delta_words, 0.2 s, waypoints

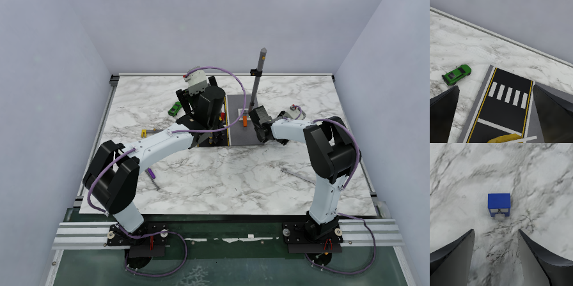R 313 799 510, 78 39 48, 52 0 -85, 48. L -59 601 546, -30 14 94, 92 -21 33, 85. Camera 840, 0 87 49, 100 0 0

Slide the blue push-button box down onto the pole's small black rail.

R right 4 up 6 near 2 tipright 2 open 1 L right 0 open 1
